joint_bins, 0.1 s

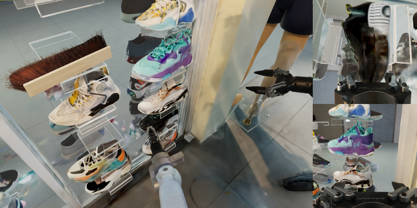R joints -97 62 71 134 40 -34 -24, 418 -324 748, 92 28 -28, 29 -96 -1, 103. L joints 30 -90 23 -36 51 8 -29, 688 -71 429, 93 -36 -9, -12 -6 -99, 65. Camera 212 261 1159, 55 -45 -71, -63 -78 0

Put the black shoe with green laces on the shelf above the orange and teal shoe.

128 128 128 128 128 128 128 255 128 128 128 127 128 128 128 60
